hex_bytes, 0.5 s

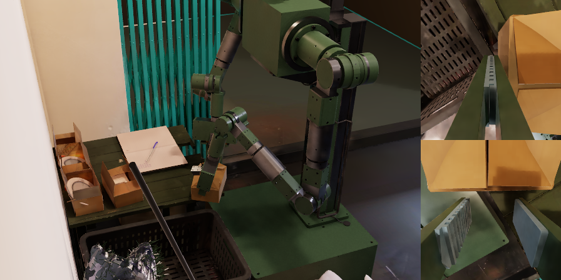R 14 1077 1636, -4 98 -21, -98 0 22, 40. L -25 1079 1459, -23 96 14, 21 -10 97, 0. Base. Camera 1128, 0 52 86, 100 0 0

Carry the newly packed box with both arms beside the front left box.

8537F486180A7CB7E288D7F786382C7FD8057E3FFF800800800
